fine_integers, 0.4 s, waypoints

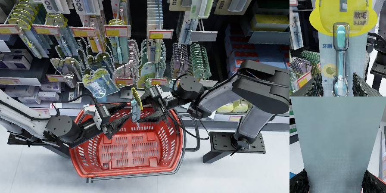R 46 -2 587, -41 91 1, 91 41 -2, 57. L 35 32 631, 51 -86 4, -86 -51 0, 38. Camera -206 -25 1222, 45 0 -90, 3 -100 2
4614,-159,58708,-9022,-13633,-8869,5729,3535,3220,63090,15495,-8844,16163,3769

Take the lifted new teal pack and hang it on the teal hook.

4618,-149,58723,-9031,-13635,-8861,5170,3719,2016,63636,15293,-8816,16069,3818
